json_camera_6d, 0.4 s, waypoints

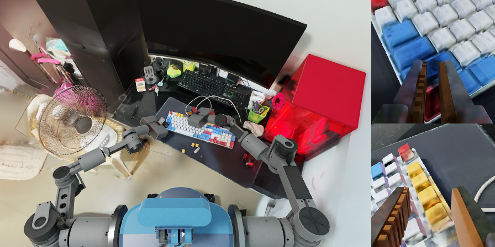R 8 -53 1232, -72 -17 68, 64 -54 54, 24. L -111 5 1225, 55 -15 82, 68 66 -33, 7. Camera 1143, 1 -45 -89
{"right": {"position": [0.008, -0.053, 1.232], "rotation": [-0.269, -0.824, -0.498, 0.644, -0.539, 0.544], "gripper": 0.024}, "left": {"position": [-0.111, 0.005, 1.225], "rotation": [0.496, -0.736, -0.461, 0.676, 0.660, -0.328], "gripper": 0.007}}

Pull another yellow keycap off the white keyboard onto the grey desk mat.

{"right": {"position": [0.006, -0.044, 1.249], "rotation": [-0.268, -0.828, -0.493, 0.643, -0.534, 0.549], "gripper": 0.025}, "left": {"position": [-0.111, 0.005, 1.224], "rotation": [0.495, -0.737, -0.460, 0.676, 0.659, -0.329], "gripper": 0.006}}
